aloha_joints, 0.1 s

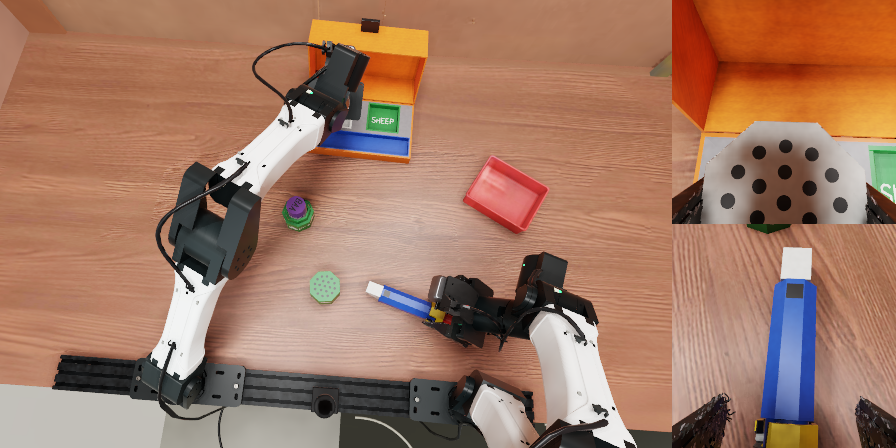R joints -19 69 28 -56 -43 -97, 161 -184 64, 16 67 -73, 97 -25 -2, 62. L joints -26 138 115 -27 -16 -18, 577 20 96, 70 -3 -72, -4 -100 0, 56. Camera 56 -8 814, 32 2 -95, 7 -100 1
[-0.448, 2.406, 2.011, -0.467, -0.272, -0.308, 0.60, -0.327, 1.206, 0.497, -0.972, -0.757, -1.701, 0.66]

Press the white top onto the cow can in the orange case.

[-0.446, 2.408, 2.017, -0.479, -0.278, -0.310, 0.53, -0.327, 1.206, 0.497, -0.972, -0.757, -1.701, 0.65]
